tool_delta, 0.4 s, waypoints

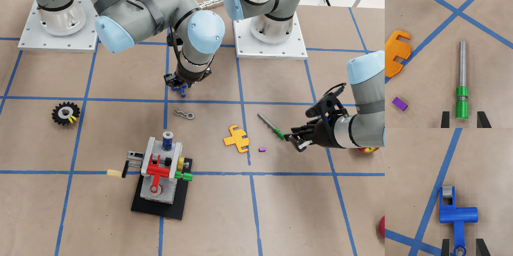R 22 739 572, -11 95 29, 94 0 35, 26. L 331 748 418, -36 84 41, 75 0 66, 28. Camera 799, 6 87 50, 100 -6 0

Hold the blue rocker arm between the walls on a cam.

R500499515500500500501 L500502512500500500499
